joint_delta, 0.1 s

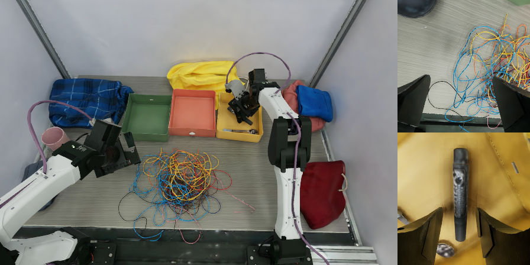R joints 5 141 121 -45 -15 -42, 549 -234 29, 37 30 -88, 75 -65 9, 45. L joints -24 70 51 -40 -11 -41, 264 201 124, 52 -3 -85, 30 -93 22, 93. Camera -92 -34 866, 55 -1 -84, 1 -100 2

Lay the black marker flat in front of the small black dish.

R510482456558523506499
